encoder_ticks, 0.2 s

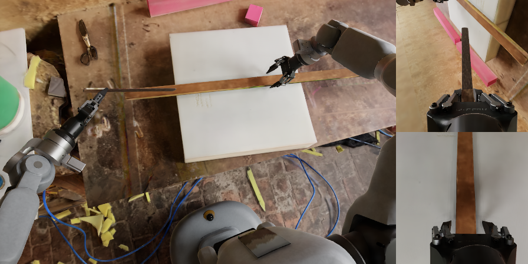R joints -140 -53 46 57 77 14 -54, 563 -376 108, 10 41 -91, 97 -23 0, 64. L joints 121 20 -55 -94 28 -17 -26, 609 235 336, 64 -72 -26, 14 44 -89, 24. Camera 209 138 1099, 24 -15 -96, -36 -93 6
457,1445,2568,2699,2923,2207,1431,64,3421,2278,1419,975,2366,1855,1750,24

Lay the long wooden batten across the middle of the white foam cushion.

458,1446,2567,2702,2922,2207,1433,72,3421,2278,1419,975,2366,1855,1750,5
